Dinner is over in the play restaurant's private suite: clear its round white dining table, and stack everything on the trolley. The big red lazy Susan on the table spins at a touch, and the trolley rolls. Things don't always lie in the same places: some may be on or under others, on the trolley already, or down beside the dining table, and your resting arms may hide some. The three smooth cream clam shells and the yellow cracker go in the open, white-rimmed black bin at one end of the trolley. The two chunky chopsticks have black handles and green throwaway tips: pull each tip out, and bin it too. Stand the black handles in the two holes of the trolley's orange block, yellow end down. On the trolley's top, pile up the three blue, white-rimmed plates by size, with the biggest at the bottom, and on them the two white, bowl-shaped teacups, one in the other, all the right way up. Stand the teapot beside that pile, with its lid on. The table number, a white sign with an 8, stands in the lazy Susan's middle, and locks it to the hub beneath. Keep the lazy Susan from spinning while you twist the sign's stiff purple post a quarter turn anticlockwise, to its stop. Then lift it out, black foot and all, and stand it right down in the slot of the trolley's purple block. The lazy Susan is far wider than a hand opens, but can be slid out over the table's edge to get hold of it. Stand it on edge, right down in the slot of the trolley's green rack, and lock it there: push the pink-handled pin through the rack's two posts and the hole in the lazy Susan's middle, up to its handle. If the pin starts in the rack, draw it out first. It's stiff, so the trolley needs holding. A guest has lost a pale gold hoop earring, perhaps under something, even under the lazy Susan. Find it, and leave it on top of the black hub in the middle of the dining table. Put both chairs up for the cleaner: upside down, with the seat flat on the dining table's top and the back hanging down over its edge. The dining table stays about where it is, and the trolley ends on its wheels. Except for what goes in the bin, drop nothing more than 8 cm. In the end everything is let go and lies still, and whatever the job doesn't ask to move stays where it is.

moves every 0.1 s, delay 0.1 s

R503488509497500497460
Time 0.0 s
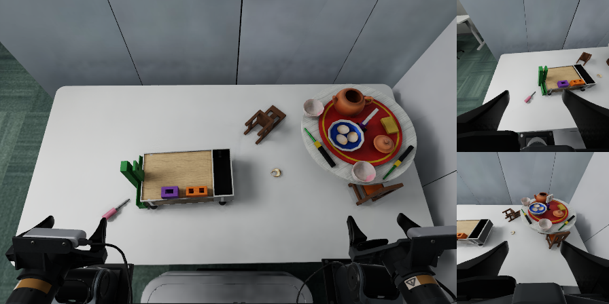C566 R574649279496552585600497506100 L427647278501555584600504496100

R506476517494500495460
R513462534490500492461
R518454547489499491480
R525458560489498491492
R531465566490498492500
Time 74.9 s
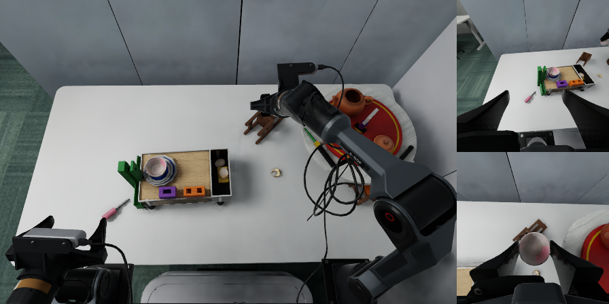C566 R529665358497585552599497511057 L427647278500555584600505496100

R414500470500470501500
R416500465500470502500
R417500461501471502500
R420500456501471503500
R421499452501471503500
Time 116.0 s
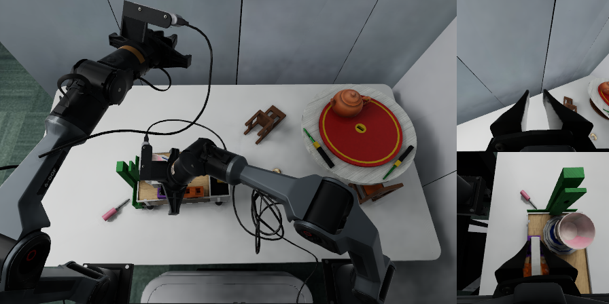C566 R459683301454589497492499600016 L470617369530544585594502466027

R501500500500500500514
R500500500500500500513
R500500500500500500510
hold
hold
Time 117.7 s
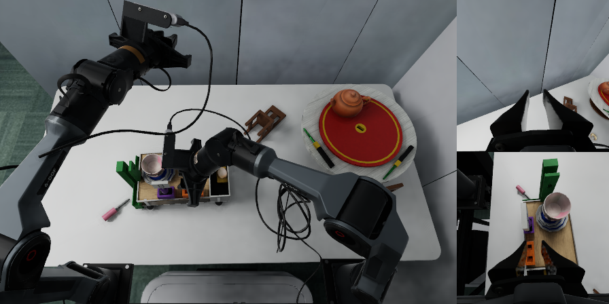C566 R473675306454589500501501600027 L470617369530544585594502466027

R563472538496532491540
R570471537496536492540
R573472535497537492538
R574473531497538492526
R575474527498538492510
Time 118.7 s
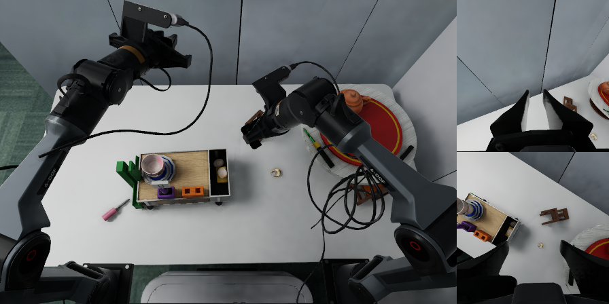C566 R523653335483594529584499554099 L470617369530544585594502466027

R562505536503539496500
R562508537504539497500
R562511538505539497500
R563510538507539497500
R564509537509538497500
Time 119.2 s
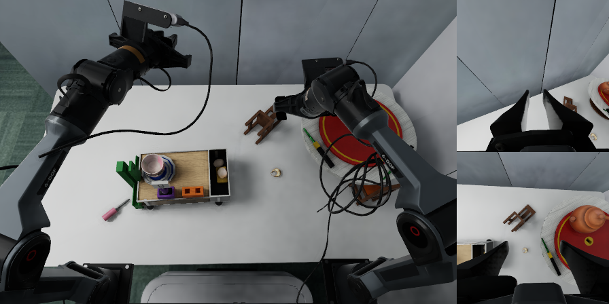C566 R547656350505593537600494502099 L470617369530544585594502466027

R566507535511538498500
R568505533512537498500
R563504528511533498500
R557503523510529498500
R545501517509523498500
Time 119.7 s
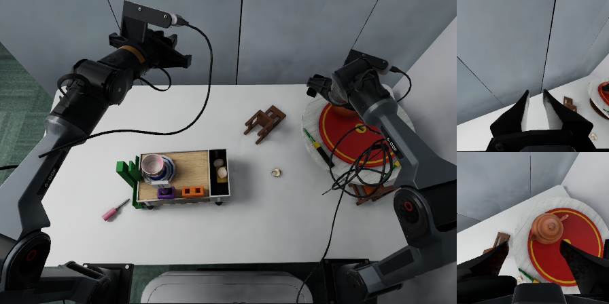C566 R574659363526588540588495453099 L470617369530544585594502466027

R536500513507518498500
R521499509505510498500
R511499506503505498500
R505498505502502498500
R503499504
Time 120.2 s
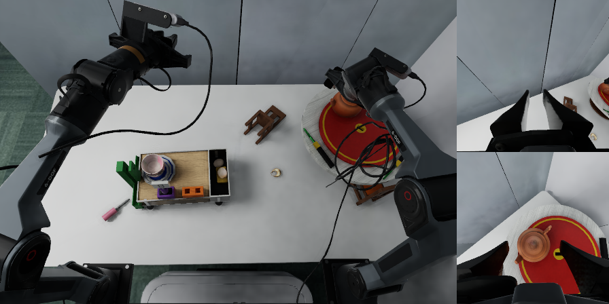C566 R585660366534585540577498437099 L470617369530544585594502466027

R503499503
R503499503
R503499503
R501499502
hold
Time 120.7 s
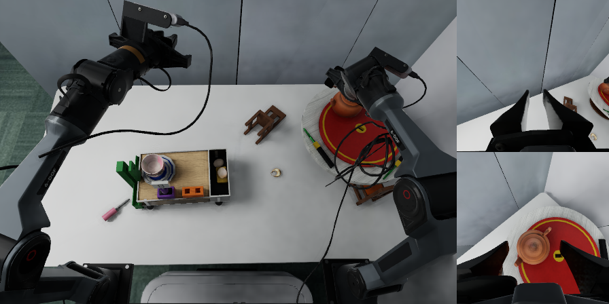C566 R586660367536584540577498436099 L470617369530544585594502466027

hold
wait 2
R498509500
R497518501
R497519500
R498517499
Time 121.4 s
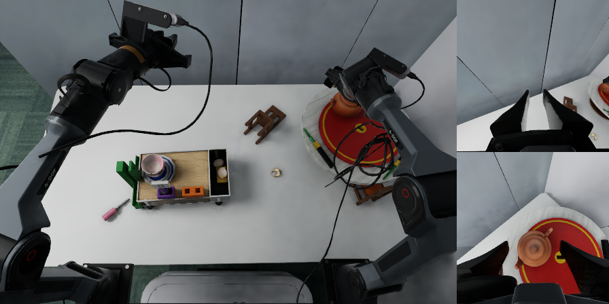C566 R585662368536584541577498436099 L470617369530544585594502466027

R499517499
R500519499
R500520499
R500519498
R500514498
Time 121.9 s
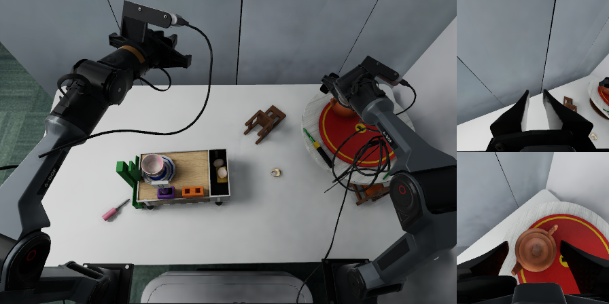C566 R585668368536584541577498436099 L470617369530544585594502466027

R501511498
R501507498
R501505497
R501504497
R501504497
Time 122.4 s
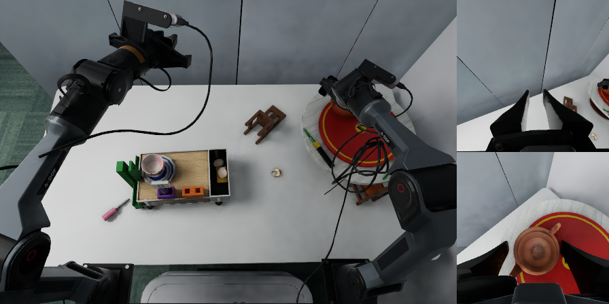C566 R585670368536583541577498436099 L470617369530544585594502466027

R501504497
R501503498
R501502499499499500494
R501500499500499500494
R501500499500500500488
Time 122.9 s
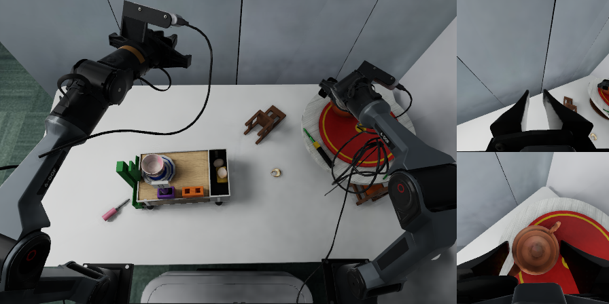C566 R585671368536584541577498436095 L470617369530544585594502466027

R500500500500500500488
R500499500500500500488
R500498500500500500488
R500498500500500500488
R500499500500500500488
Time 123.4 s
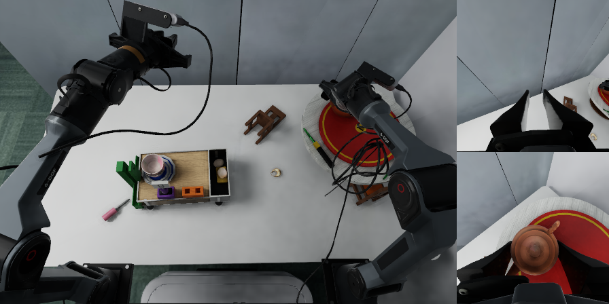C566 R585672367536584541577498436080 L470617369530544585594502466027

R500499500500500500494
R500499500500500500494
R500499500500500500494
R500499500500500500504
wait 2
R499483500
R498468500
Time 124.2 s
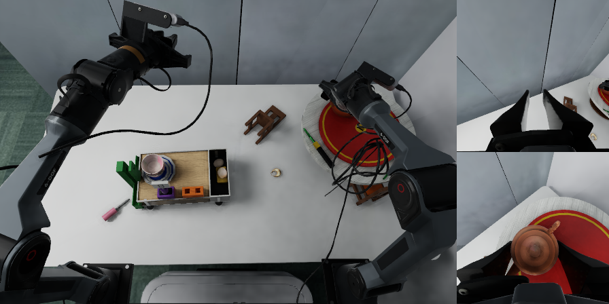C566 R585671368536584541577498437080 L470617369530544585594502466027

R476461502500491501500
R453461503500483501500
R430469503500475501500
R418477502500471502500
R414485496499470502500
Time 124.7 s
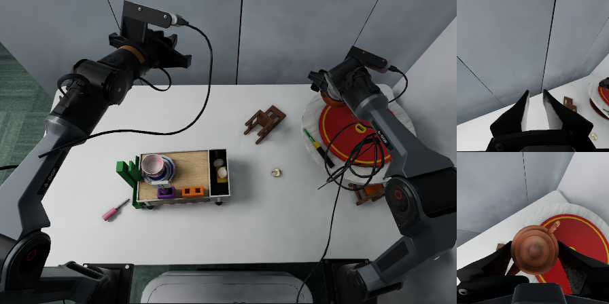C566 R571660368529585545588496452080 L470617369530544585594502466027

R415491493499470501500
R415497488500471501500
R416501485500471501500
R416503481501471502500
R415502479501470502500
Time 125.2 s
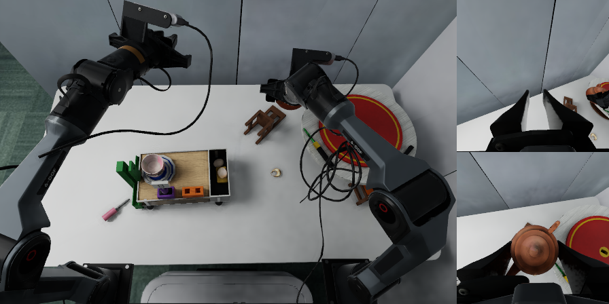C566 R537659363509587549599495491080 L470617369530544585594502466027

R416501474502470502500
R417501470502470502500
R419501465503471503500
R420502462503471504500
R423506458503472504500
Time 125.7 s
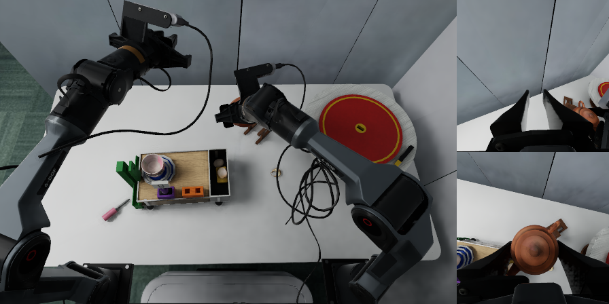C566 R506661349488587548595495532080 L470617369530544585594502466027

R426511454503472503500
R431518451502473503500
R435523448502474503500
R452531461502481503500
R467537474502487504500
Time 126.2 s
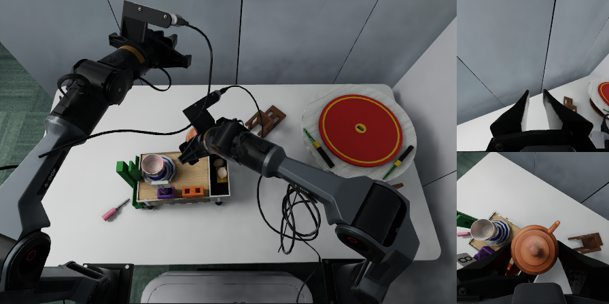C566 R480668329470586542577496564080 L470617369530544585594502466027

R482535488501494504500
R491530497501498503500
R494515501501500503500
R494504502502500503500
R494498502502500503500
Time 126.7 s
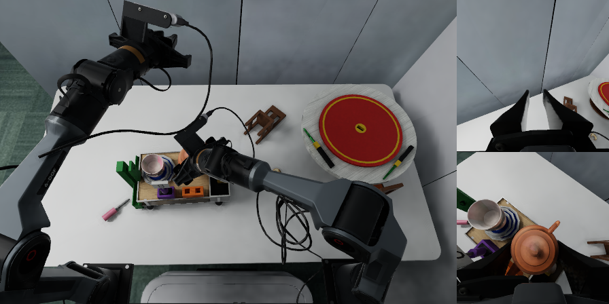C566 R475681323467586539571496570080 L470617369530544585594502466027

R495496502501500503500
R495497501501500503500
R495497501501500503500
R496497500500500503500
R498498500
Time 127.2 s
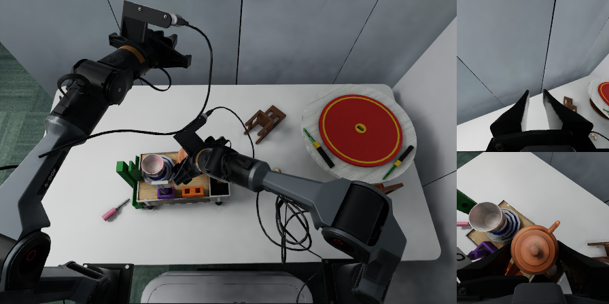C566 R475680324465585540571496570080 L470617369530544585594502466027

R499499500
hold
hold
R500507499502500502500
R500514499504500504500
R500516500503500503500
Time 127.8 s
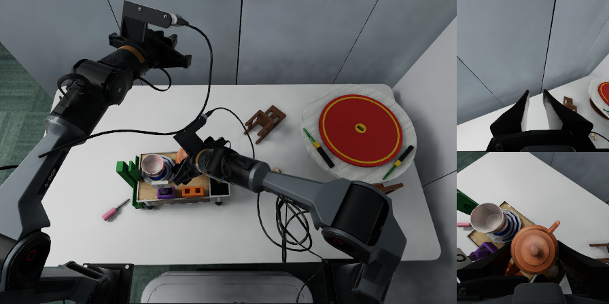C566 R474682324463584540571497570080 L470617369530544585594502466027

R499513501503500502500
R498511501
R499512501
R499511500
R499509500
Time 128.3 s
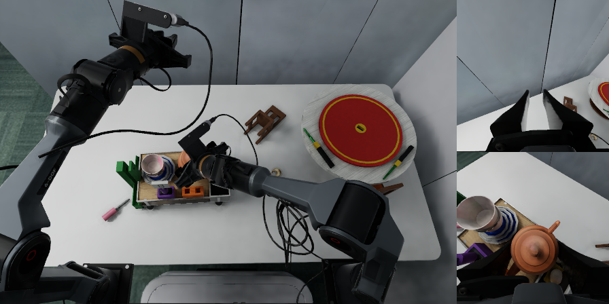C566 R475687324461582543572498569080 L470617369530544585594502466027

R499505500
R499503500
hold
hold
R500502499500499499514
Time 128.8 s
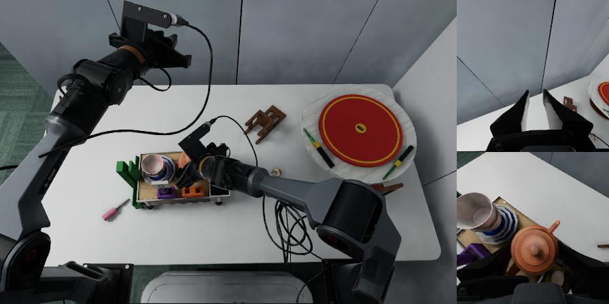C566 R475688324461582543572498569080 L470617369530544585594502466027

R500501499500499499509
hold
hold
hold
hold
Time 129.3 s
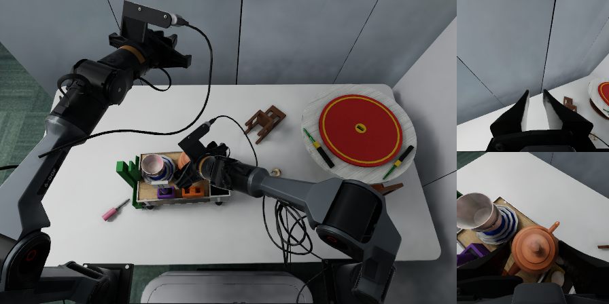C566 R474688324461581543572498570089 L470617369530544585594502466027

hold
hold
hold
hold
hold
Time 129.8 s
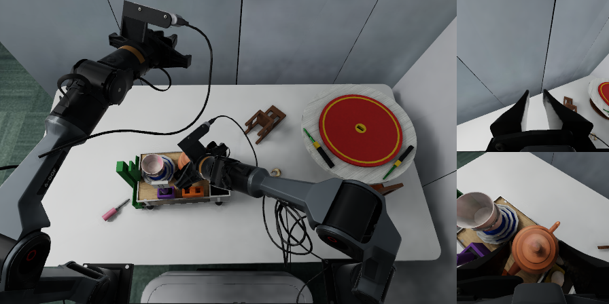C566 R474688324461582543571497570089 L470617369530544585594502466027

R501496500
R500491500
R500485500
R500480500
R500476500
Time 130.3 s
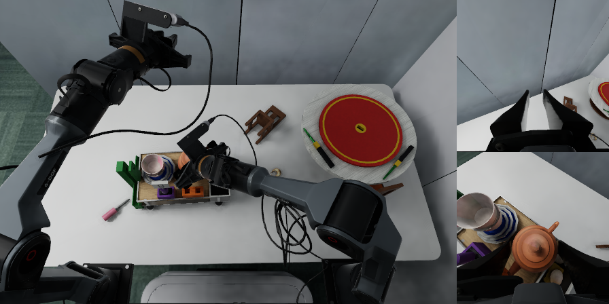C566 R474687324462582542571497570089 L470617369530544585594502466027

R500475500
R503476502
R507476504501501500500
R513480507
R519483509500503499500
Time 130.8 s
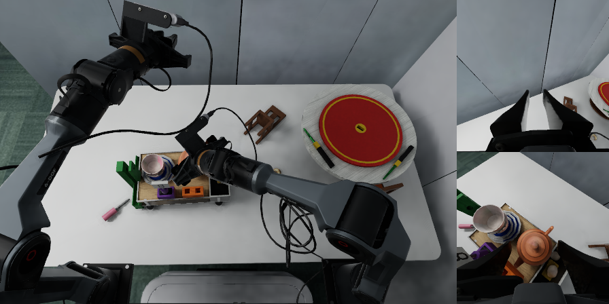C566 R475679324462582542571497570089 L470617369530544585594502466027

R523486510500503498500
R526490510500504498500
R529492509499503497500
R531493509499504497500
R536493509499504496500
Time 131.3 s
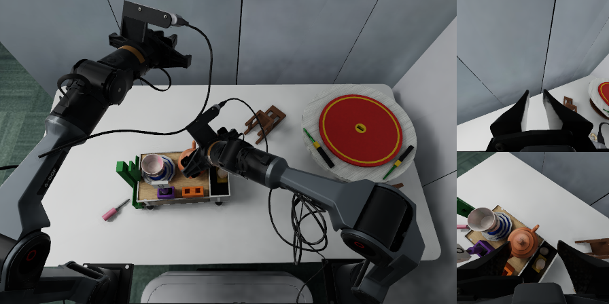C566 R482674328465583543573495568089 L470617369530544585594502466027

R539492509498505497500
R553491509498505495500
R564489508497506494500
R576489505495507493494
R582489501494508493494
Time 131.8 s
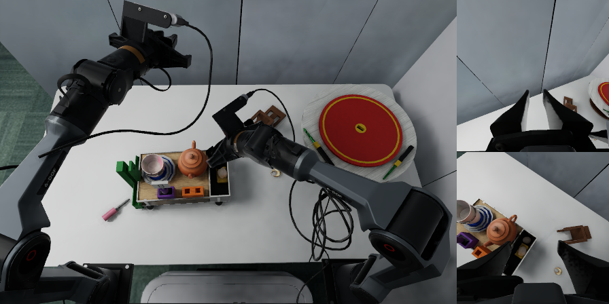C566 R501670331473586543577493563087 L470617369530544585594502466027

R585492501493508493488
R586496502492508494488
R584500509490507495488
R581502514489507496488
R571503515489505498488
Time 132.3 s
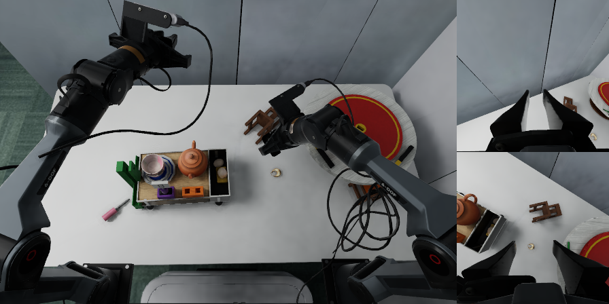C566 R535666335485592536583492555067 L470617369530544585594502466027

R560501515491504499488
R545502512493502500488
R534503508495502501488
R520503504497501501488
R510502501498500501488
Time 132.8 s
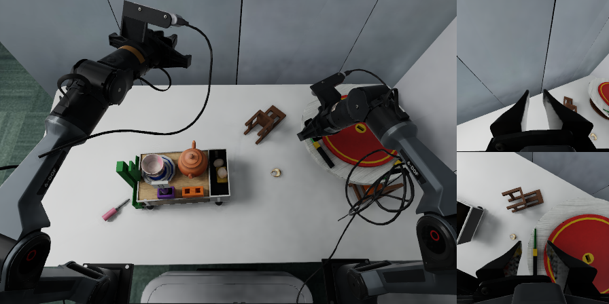C566 R556666340487595527586497551045 L470617369530544585594502466027

R503502500499500500488
R502502500499501500488
R502503500499501500488
R502503500499501500492
R501502500
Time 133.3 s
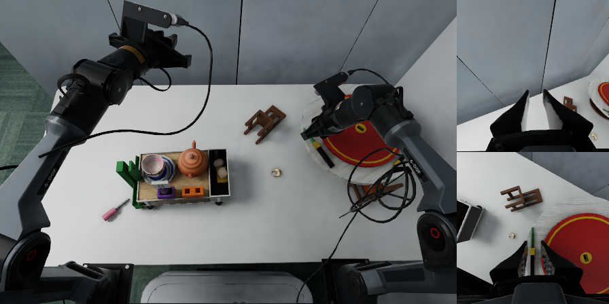C566 R557666340487596526586498551023 L470617369530544585594502466027

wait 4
R498508500
R495517499500502500500
R495518499
R497515500
R499515502
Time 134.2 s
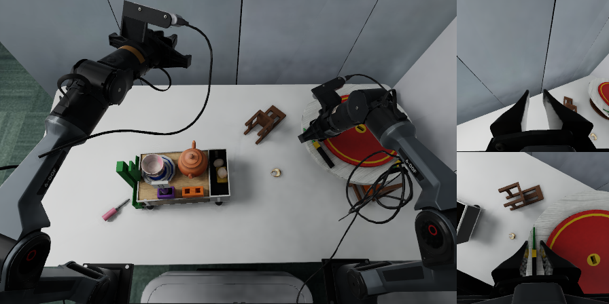C566 R556670340487596525587499549021 L470617369530544585594502466027

R500518502
R500519502
R501517501
R500512502
R500508502
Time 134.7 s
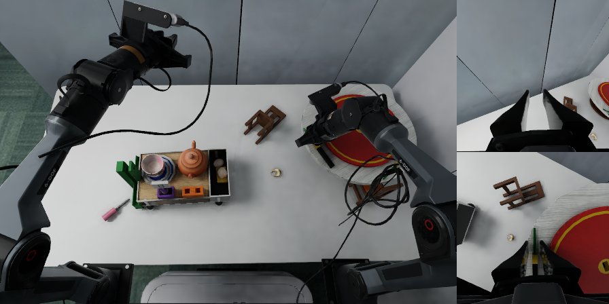C566 R556676340487596525587499549021 L470617369530544585594502466027

R500505501
R500504501
R500503500
R500502501
R500502500
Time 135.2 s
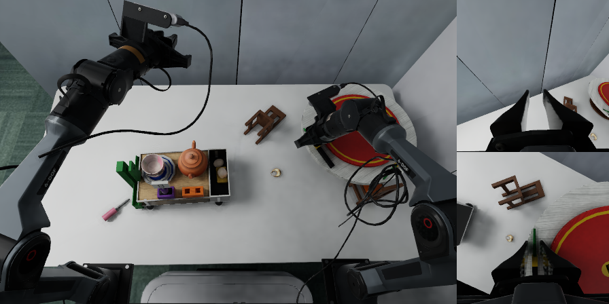C566 R556678340487596525587499548021 L470617369530544585594502466027

hold
R500502500501499500479
R500501501500500500479
R500501500500500500492
hold
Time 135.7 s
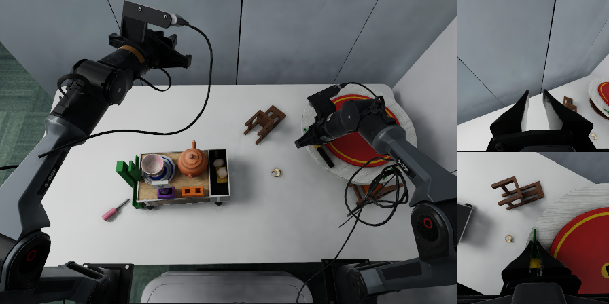C566 R556678341487596526587498549005 L470617369530544585594502466027

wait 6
R499486499 L510509492503504502506
R498471498 L520518485505508504506
R490451503498507505496 L530530472510514506500
R481434509499515509496 L537536462513517508500
R472436511498523514496 L537540455516518508500
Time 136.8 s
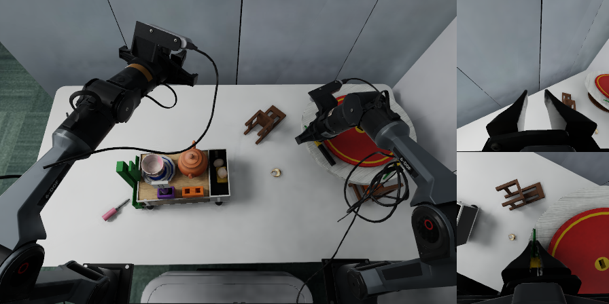C566 R555671341486596524589501546005 L476624363535541584590508458032

R467446509496528517496 L537542451516518507500
R464466507493530519496 L537544454518518508500
R463481507491530519496 L538546459520518508500
R462491508490530519496 L539547463520517506500
R462494508490530519496 L541550466520516506500
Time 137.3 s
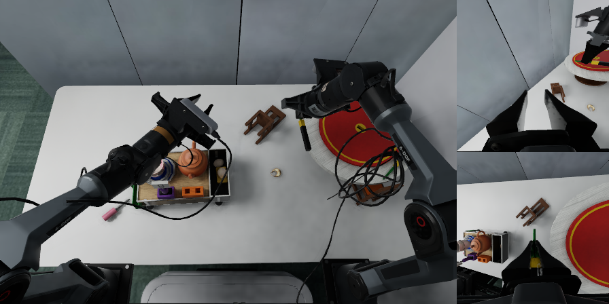C566 R543655347476594525597523508005 L490643344553528580575529440032

R462496508489530519496 L535544468518514505500
R461496510489530519496 L528537469516512504500
R460504511489529519496 L518526475512509503500
R459511511489529518496 L513520478510507502500
R464521509490525516496 L508512487506504501500
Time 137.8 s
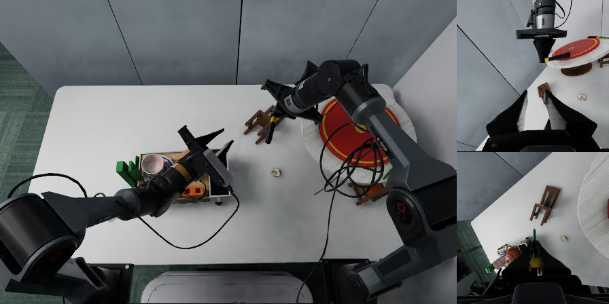C566 R529658351464591521584541464005 L502659331566516574561547436032

R470529507491522514496 L505507493503502501500
R478527505493517510496 L503504497
R483522504495513508496 L502504498
R489509503498508505496 L502505498
R493501503500504503496 L501504498
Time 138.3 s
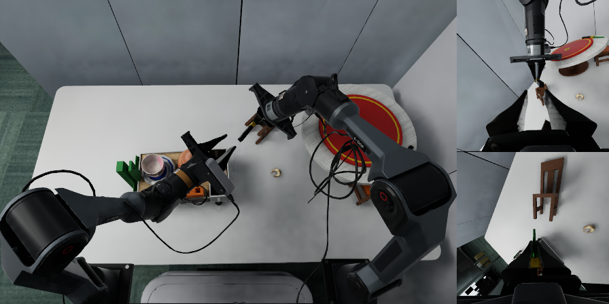C566 R521671353458588521564545438005 L504661329568513572559550436032

R496495502 L501504499
R497494502 L500503500
R497494502 L500502500
R497494502
R497494502
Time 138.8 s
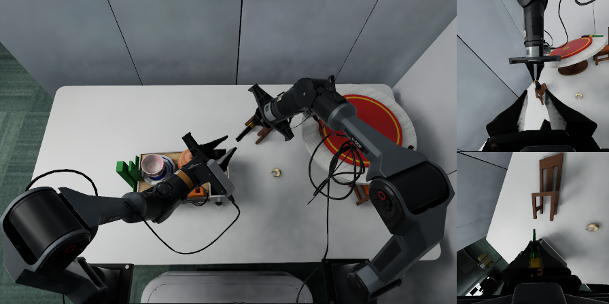C566 R520672353457588521563545437005 L504662329568514572558550436032

R498495502
R498495502
R499496501
R499497501
hold
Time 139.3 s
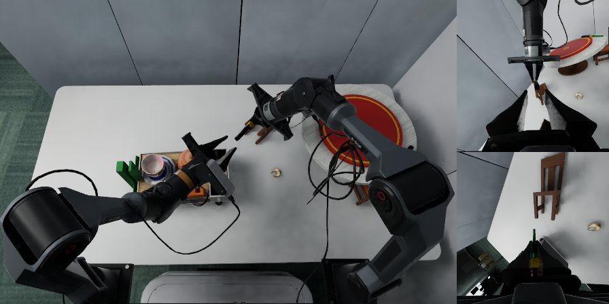C566 R519671354457588522562546437005 L504662329568514572558550436032

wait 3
L505502504
L510503509
L511501510
L510497510501500498500
L510497512
L512498515
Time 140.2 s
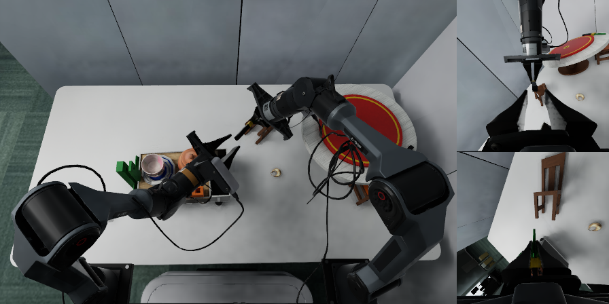C566 R519671354457588522562546437005 L506663331568514572558550436032

L512497516
L511498515
L508499511
L506500508
L503499506
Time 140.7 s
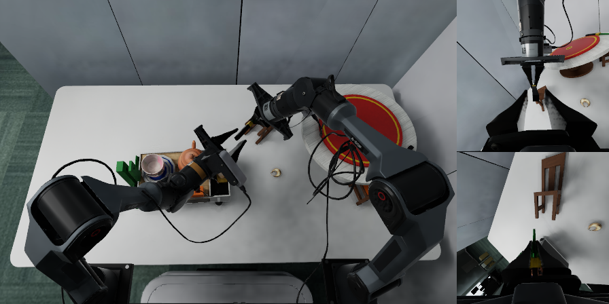C566 R519671354457587522562546437005 L511664335568513572559550436032

L501498505
L501498504
L501498504
L501497504
L501498503
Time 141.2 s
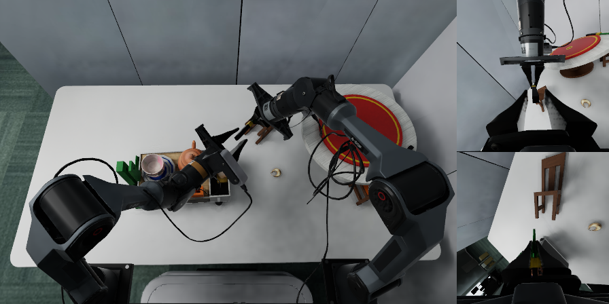C566 R519671354457587522562546437005 L511664336568513572559550436032

L500499502500499500468
L500499501500499500468
L500499500500500500482
L499500501500500500491
L499500500500500500491
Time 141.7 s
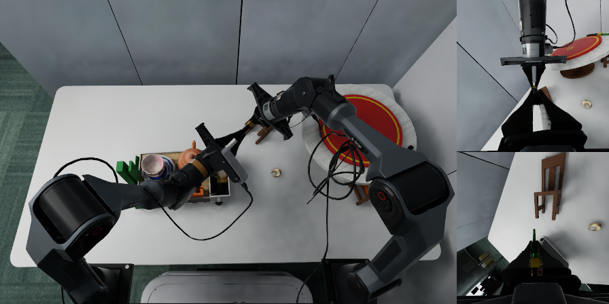C566 R519671354457587522562546437005 L511663336568513572559549436010

L500500500500500500491
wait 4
R506502505501501499495 L502498498
R511503509502502499495 L503495496501501499491
R515504513503503498495 L503493496502501499491
R518506515503504497495 L503491496503501498491
R520507518503504497495 L503490494503502498491
R522508521504505497495 L502488492503502498491
R522509521503504497495 L501488490503502498491
R516511516502502497495 L498490489
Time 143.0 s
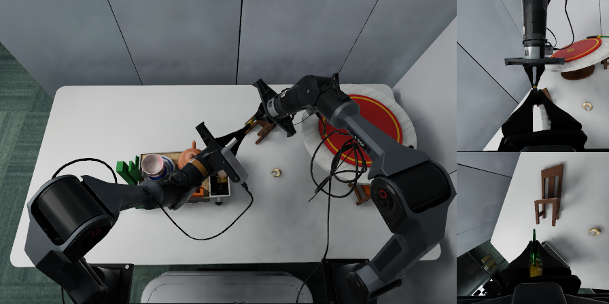C566 R524670358458587526559548435005 L512662336568511572559549436010

R511512510 L497492488
R508512508 L496491489
R507510506 L498492491
R505509505 L500493493
R505508503 L501494495
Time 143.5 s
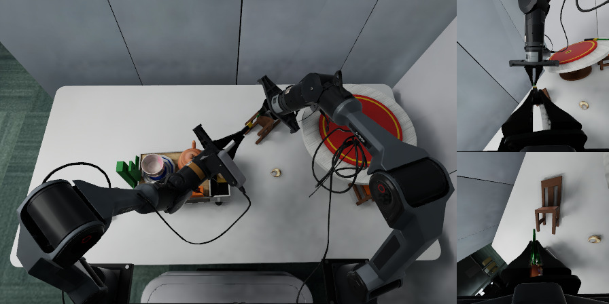C566 R526672361459587528559549435005 L510660333569511572559549436010

R505508502 L501495495
R504508502 L500495496
R504508502 L500495496
R503506501 L500496497
R503504501 L500497498
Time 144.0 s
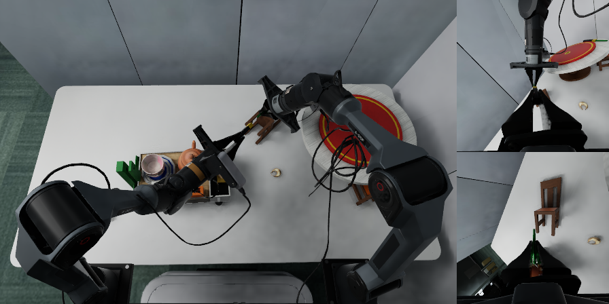C566 R527673362460587528559548435005 L511659333569510572559550436010

R502502501
hold
hold
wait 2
R493492487501495498495 L492500509495496506491
R487486474502491496495 L483500519491493512491
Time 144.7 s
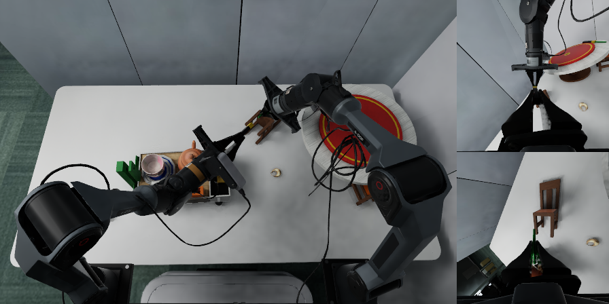C566 R527674362460588527560547436005 L510659332569510571559550436010

R483476455504486493495 L469500524485491520491
R479470439505482491495 L458498525480490524491
R478475429506478488495 L449495512476491526491
R477482426508475487495 L443493498473493526491
R468508440509474486495 L440489477471497524491
